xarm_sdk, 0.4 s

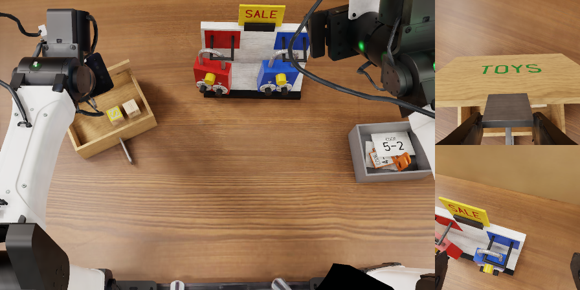R 419 -163 358, 77 22 -60, 27 -96 0, 90. L 393 277 205, 46 21 -86, 41 -91 0, 34. Camera 12 24 910, 33 0 -94, -2 -100 -1
right.set_servo_cartesian([419.1, -163.3, 358.5, -180.0, -52.9, 15.6])
right.set_gripper_position(840)
left.set_servo_cartesian([392.5, 277.2, 204.8, -179.7, -30.3, 24.0])
left.set_gripper_position(313)

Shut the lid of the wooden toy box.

right.set_servo_cartesian([419.0, -163.2, 358.5, -180.0, -52.9, 15.7])
right.set_gripper_position(850)
left.set_servo_cartesian([341.5, 255.4, 153.5, -180.0, -32.9, 25.2])
left.set_gripper_position(262)
